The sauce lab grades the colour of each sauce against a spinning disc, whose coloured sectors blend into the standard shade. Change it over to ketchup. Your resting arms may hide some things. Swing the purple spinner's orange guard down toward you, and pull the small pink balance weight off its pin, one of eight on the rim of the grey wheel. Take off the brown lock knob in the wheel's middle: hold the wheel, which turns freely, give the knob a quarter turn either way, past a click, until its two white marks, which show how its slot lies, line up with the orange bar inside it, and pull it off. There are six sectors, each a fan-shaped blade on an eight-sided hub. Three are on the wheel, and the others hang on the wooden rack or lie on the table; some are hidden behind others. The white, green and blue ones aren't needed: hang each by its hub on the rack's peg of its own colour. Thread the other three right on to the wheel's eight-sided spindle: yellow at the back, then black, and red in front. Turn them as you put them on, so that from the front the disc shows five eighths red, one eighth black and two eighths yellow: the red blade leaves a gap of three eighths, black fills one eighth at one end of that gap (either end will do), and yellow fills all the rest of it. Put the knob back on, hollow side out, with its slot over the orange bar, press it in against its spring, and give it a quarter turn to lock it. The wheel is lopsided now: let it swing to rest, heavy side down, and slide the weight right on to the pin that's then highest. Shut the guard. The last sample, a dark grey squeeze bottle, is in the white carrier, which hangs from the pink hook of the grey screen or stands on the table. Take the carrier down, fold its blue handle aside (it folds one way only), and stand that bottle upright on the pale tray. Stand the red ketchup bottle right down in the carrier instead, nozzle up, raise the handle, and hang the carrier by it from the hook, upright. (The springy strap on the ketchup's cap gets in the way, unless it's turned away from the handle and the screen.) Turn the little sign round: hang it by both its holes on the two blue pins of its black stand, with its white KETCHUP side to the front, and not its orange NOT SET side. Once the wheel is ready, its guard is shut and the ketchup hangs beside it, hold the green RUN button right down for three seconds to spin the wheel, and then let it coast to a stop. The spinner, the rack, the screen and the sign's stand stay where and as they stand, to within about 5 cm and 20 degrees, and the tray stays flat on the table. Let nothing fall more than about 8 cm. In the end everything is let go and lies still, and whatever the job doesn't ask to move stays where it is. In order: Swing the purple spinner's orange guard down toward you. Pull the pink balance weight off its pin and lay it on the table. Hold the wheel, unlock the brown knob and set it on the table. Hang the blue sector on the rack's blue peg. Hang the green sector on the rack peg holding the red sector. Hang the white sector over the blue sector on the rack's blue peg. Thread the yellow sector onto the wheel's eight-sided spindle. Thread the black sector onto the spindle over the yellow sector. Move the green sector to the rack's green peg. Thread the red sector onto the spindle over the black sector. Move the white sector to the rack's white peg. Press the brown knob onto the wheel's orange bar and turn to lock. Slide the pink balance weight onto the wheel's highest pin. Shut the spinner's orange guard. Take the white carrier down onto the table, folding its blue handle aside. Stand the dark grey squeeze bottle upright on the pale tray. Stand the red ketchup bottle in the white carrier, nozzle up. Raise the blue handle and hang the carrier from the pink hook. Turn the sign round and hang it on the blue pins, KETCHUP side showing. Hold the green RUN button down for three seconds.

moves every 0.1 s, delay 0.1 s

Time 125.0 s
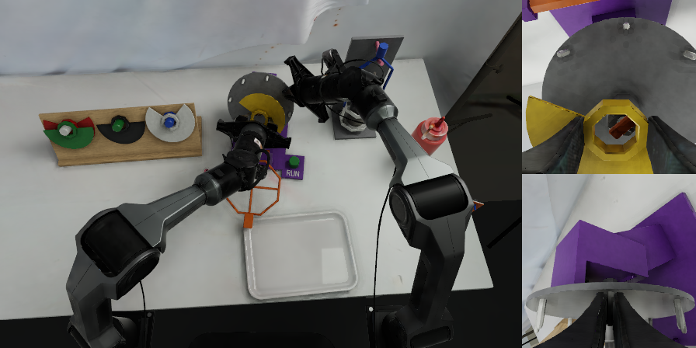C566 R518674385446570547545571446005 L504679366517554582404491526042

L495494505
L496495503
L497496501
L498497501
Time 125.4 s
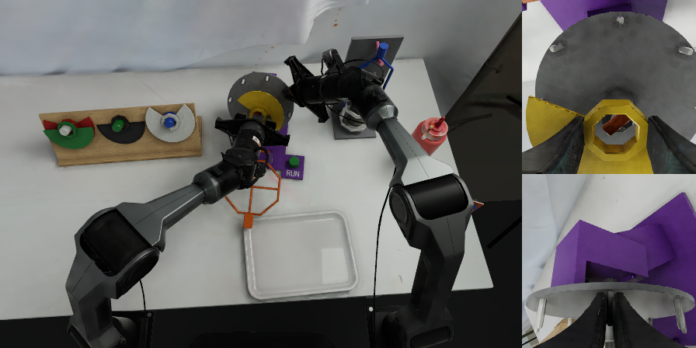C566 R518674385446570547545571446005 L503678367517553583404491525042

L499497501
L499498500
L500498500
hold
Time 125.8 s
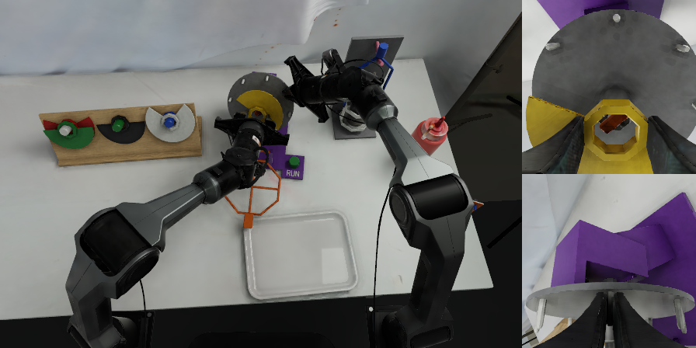C566 R518674385446570547545571446005 L503678368516553583404490525042

hold
L501500499501498501490
L502502499501496503490
L502503502501496503490
L503506503500498502490
L503510503
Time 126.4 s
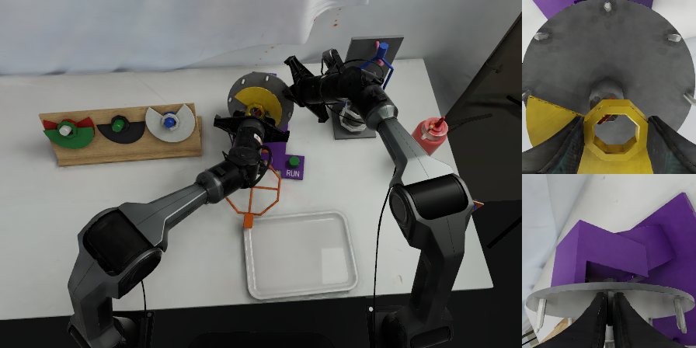C566 R518674385446570547545571446005 L502676369512551585403488520042

L502511504
L502511504
L503512505
L502512506
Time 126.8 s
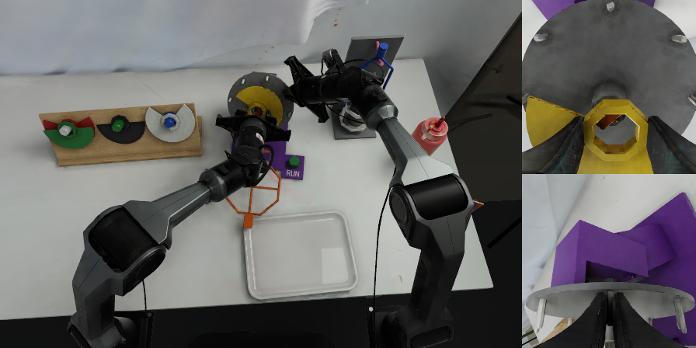C566 R518674385446570547545571446005 L503677370511551585403488520042

L502512507
L502511506
L501511508
L501511508
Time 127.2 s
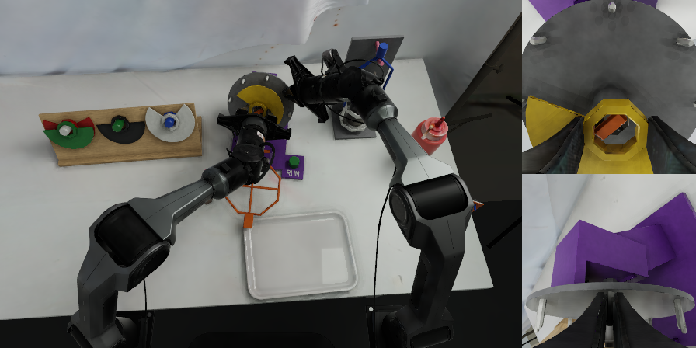C566 R518674385446570547545571446005 L503679372511551585403488520042

L501510507
L501509505
L501509505
L500509504
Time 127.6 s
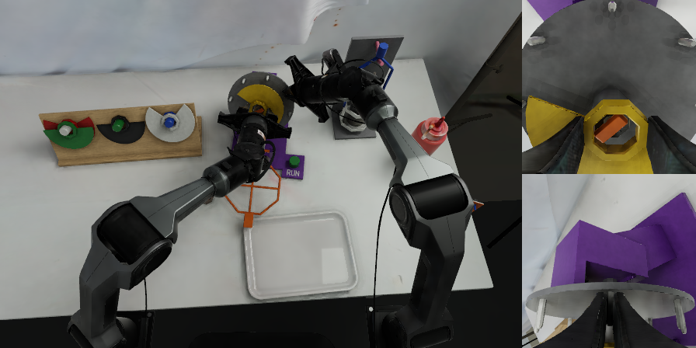C566 R518674385446570547544571445005 L504679373511551585403487520042

L500510504
L500509503
L499509503
L499509503
L499509503
L499509503
L499508503
L498508503
L498508502
L498508502
L498508502
L502508500499502503490
L505507498498503505490
L505507498498503505490
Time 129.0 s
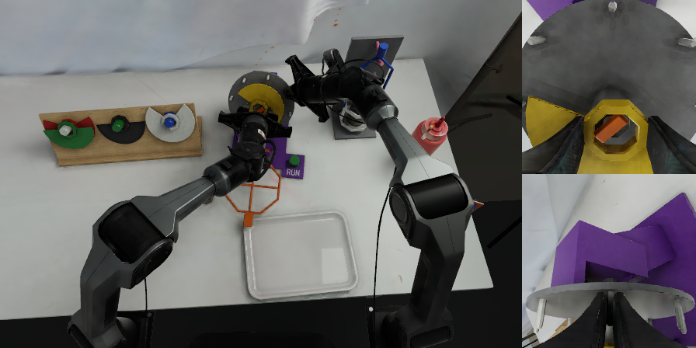C566 R518674386446570548544571445005 L504679373511551585403486521042

L505508498498500500490
L505509497498498495490
L505510497499499497490
L505510496499502500490
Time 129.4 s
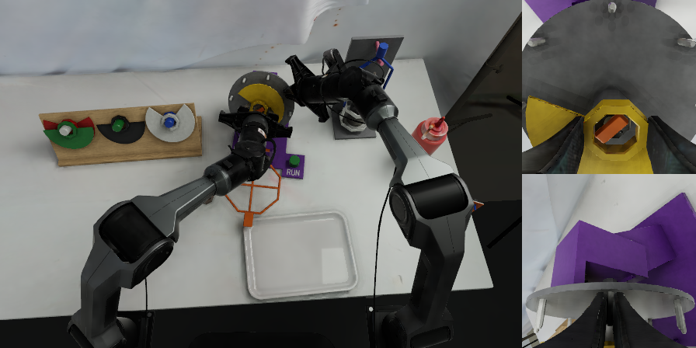C566 R518674386446570548544571445005 L504679373511552585403488519042

L503510498499503502490
L502511499499502502490
L502510500
L502510502
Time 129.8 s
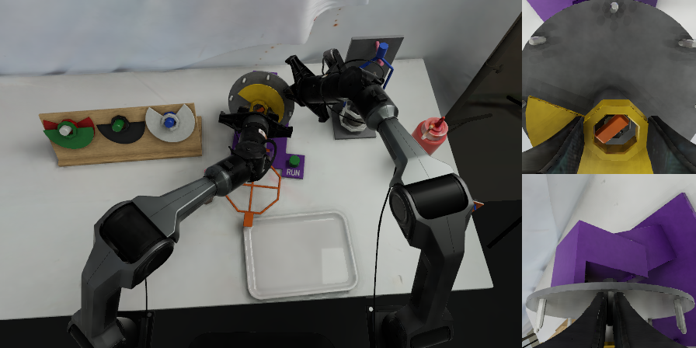C566 R518674386446570548544571445005 L504679373510551585403487520042

L502510504
L503509506
L502509505
L502509504
R498499499 L501509503
R498499499 L500510503
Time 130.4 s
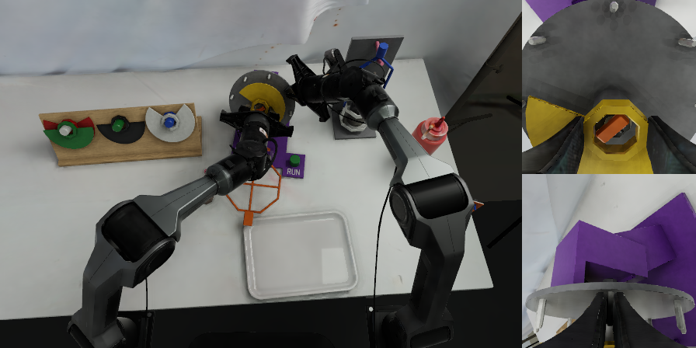C566 R519674386447570548544571445005 L504679374510551585403486520042

R498499499 L501509503
L501509503
L500510503
L501510503
L500510503
L501509503
L501509503
L500509503
L500510503
L500505494
L500500486
L500500486
L500495483
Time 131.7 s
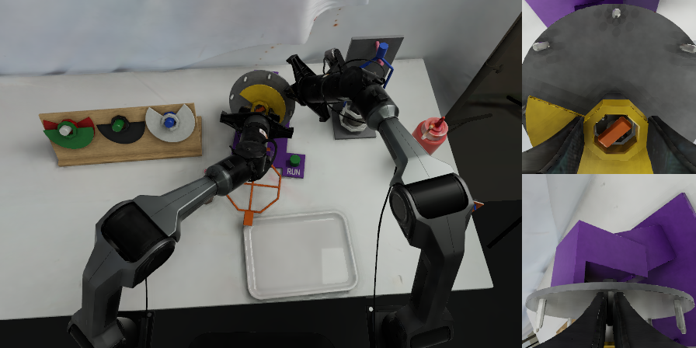C566 R519674386447570548544571445005 L504680373511552584403487521042

L499492481
L500492480
L500493483
L501493490500501500490
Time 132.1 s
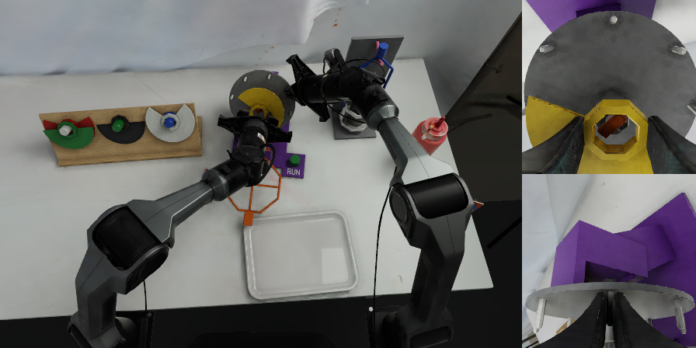C566 R519674386447570548544571445005 L504678369511553584403487521042

L501494495
L502497499
L503499500500502500490
L503500501
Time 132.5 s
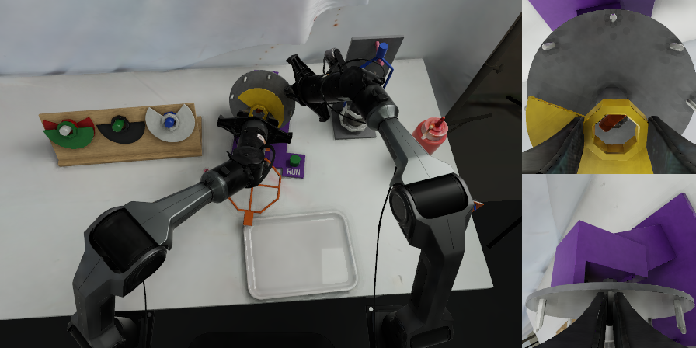C566 R519674386447570548544571445005 L504677369512552584403486522042

L503502502
L504502501
L504501500
L504501499
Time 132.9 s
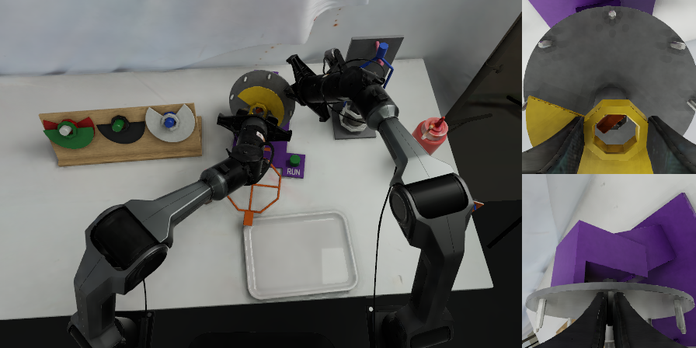C566 R519674386447570548544571445005 L504678370512552584403487522042

L504500498
L503500498
L503499497
L504499497
L503500497
L503500498
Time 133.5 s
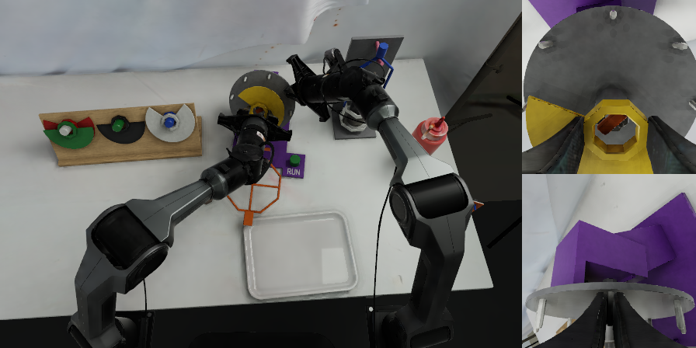C566 R519674386447570548544571445005 L504678370512553584403487522042

L502499498
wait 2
L501502499
L501503500
L502504502
L502506504500501500490
L501507506
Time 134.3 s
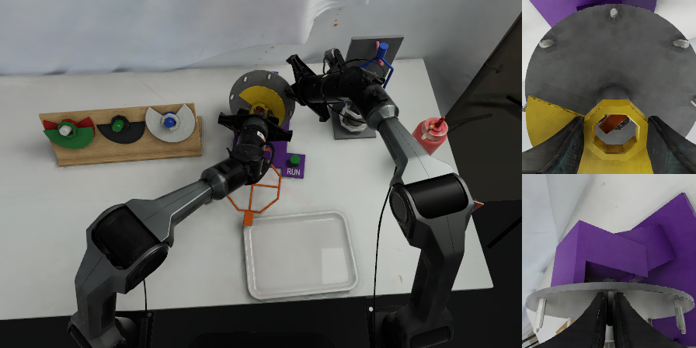C566 R519674386447570548544571445005 L505679371513552584404486524042

L501505507
L501504508
L499504510
L499505509
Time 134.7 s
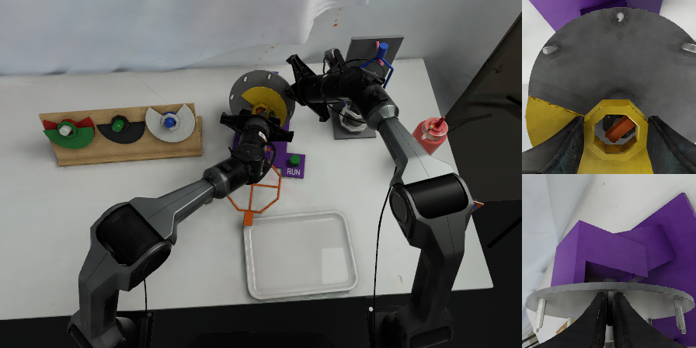C566 R519674386447570548544571445005 L505680372514552584404486525042

L499505509
L499505510
L499505510
L498506508
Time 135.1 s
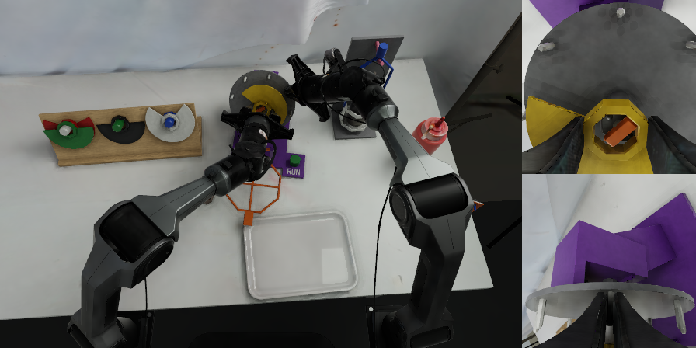C566 R519674386447570548544571445005 L506680373514552584404486524042

L497506508
L497506508
L497506508
L497506508
L497506508
L497506508
L497506508
L497506508
L497506508
L497506508
L497506508
L497506508
L497501499
L497496491
L497496490
L496493487
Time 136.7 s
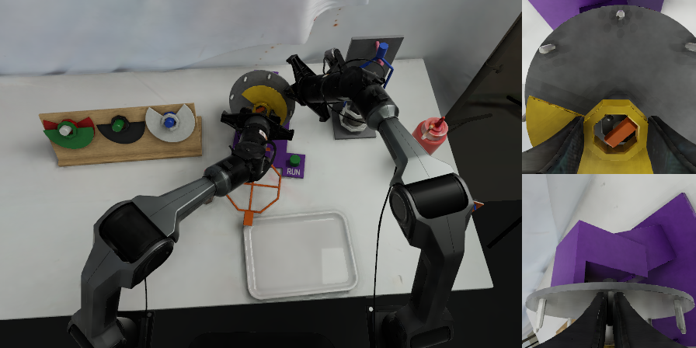C566 R519674386447570548544571445005 L505680372514552584404486525042

L497491485
L497491485
L496492488
L494495495
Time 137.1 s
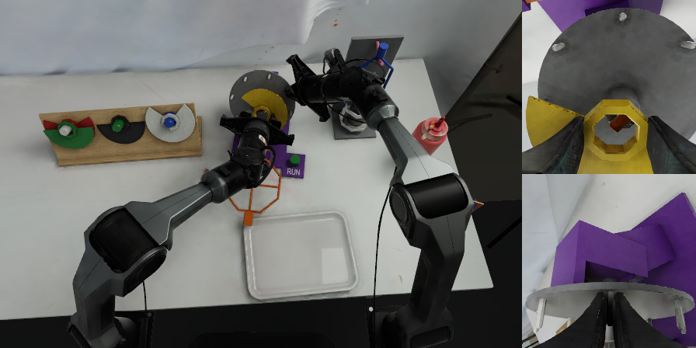C566 R519674386447570548544571445005 L506677367515552584405486526042

L493497501501497500490
L494500505501497499490
L495501506501497499490
L496502507
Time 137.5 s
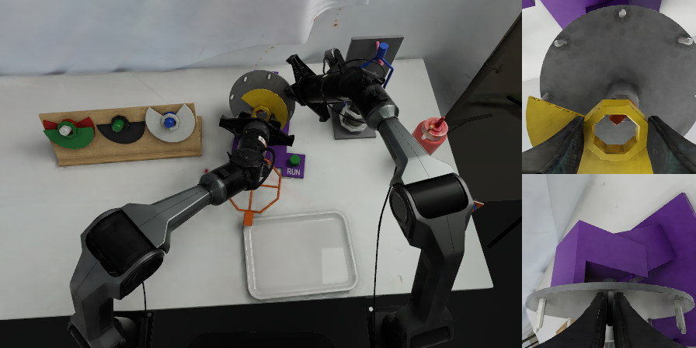C566 R519674386447570548544571445005 L506676367515551584404486526042

L497504508
L496504508
L496503507
L496501505
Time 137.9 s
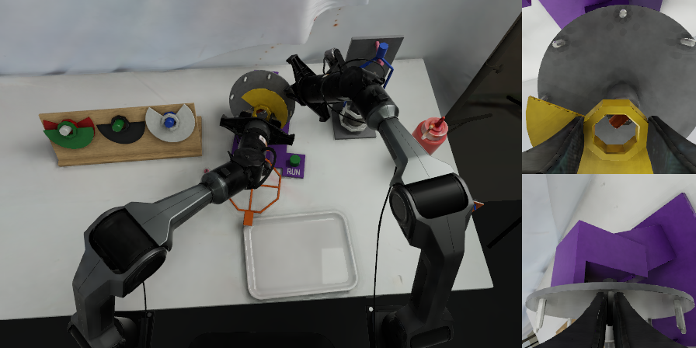C566 R519674386447570548544571445005 L505678368515551585404486525042

L497501504
L497500504
L497500504
L497500503
L498501502
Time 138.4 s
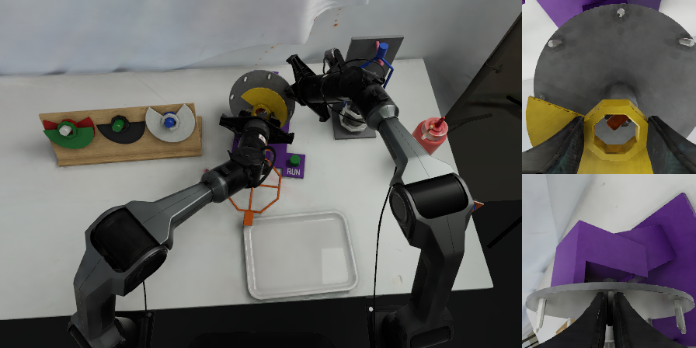C566 R519674386447570548544571445005 L505678369514551585404486524042

L498501501
hold
hold
hold
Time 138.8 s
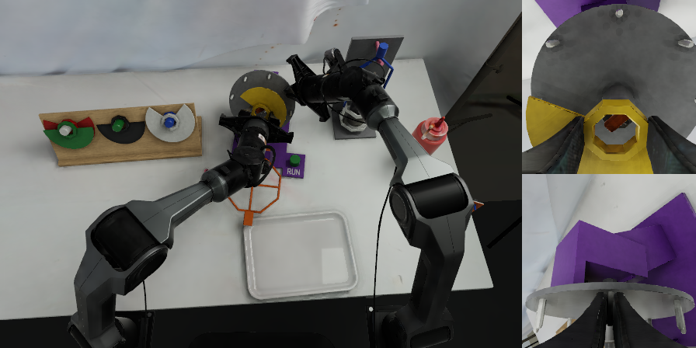C566 R519674386447570548544571445005 L505678370514551585404487524042

L499501501499500501490
L498503501498499500490
L498504502
L499504503
L500504504
L501504504
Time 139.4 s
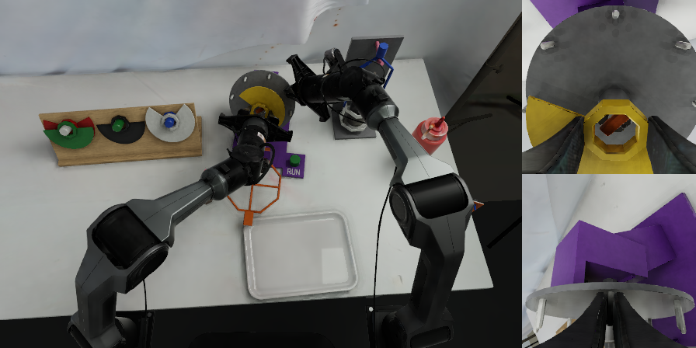C566 R519674386447570548544571445005 L504679371513552584404487523042

L501504504
L502504504
L502505505
L503505505
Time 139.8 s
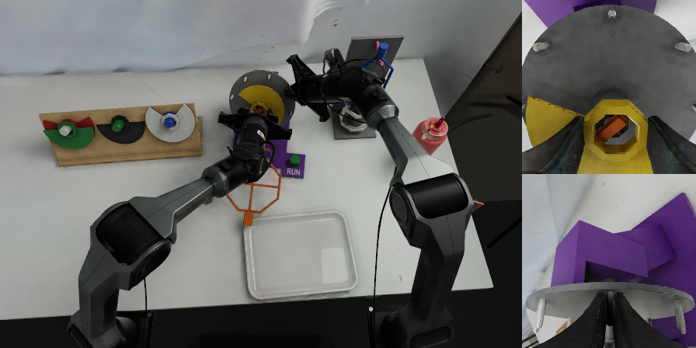C566 R519674386447570548544571445005 L504679373512552585403486522042

L503505505
L503505505
L503506506
L503507507
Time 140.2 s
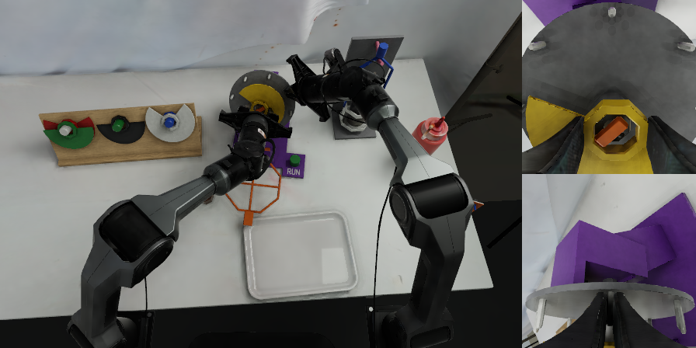C566 R519674386447570548544571445005 L505680374513552585404487523042

L501505505
L500503502
L500502501
L500502500
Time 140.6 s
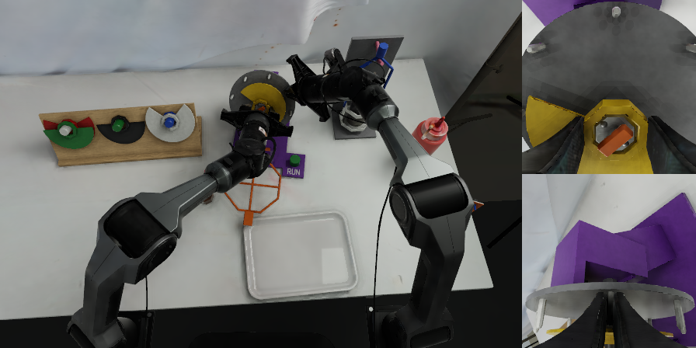C566 R519674386447570548544571445005 L505681375513552584404487523042

hold
hold
hold
L500505506
L501509513
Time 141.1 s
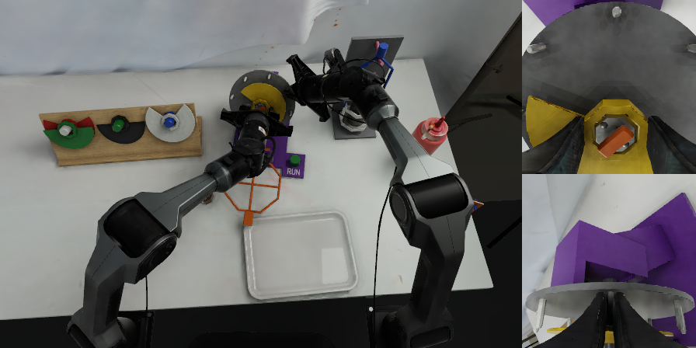C566 R519674386447570548544571445005 L505681376513552584404487523042

L501509514
L500508512
L500505507
L500504504
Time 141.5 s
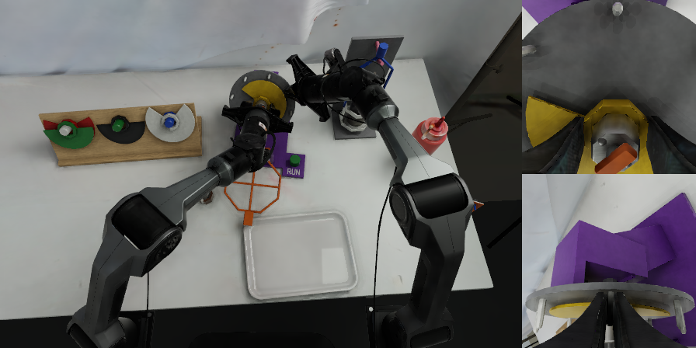C566 R519674386447570548544571445005 L506684380514552584404487523042

L499503503500500501519
L499503503500500501519
L499502502500500501514
L501502500
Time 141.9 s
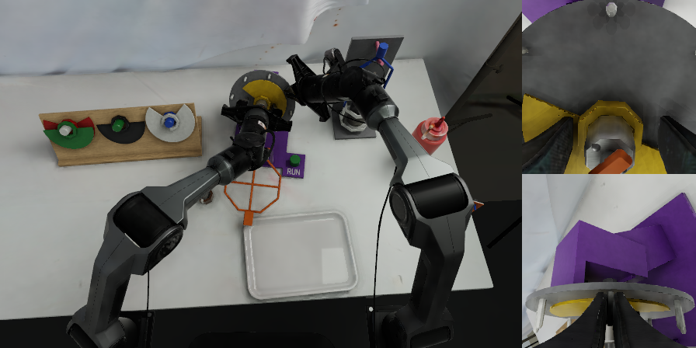C566 R519674386447570548544571445005 L505684380512552584403487523059

L502502500
L502502500
L502502500
L500493485
L499484471501501500500
L486488467498499497500
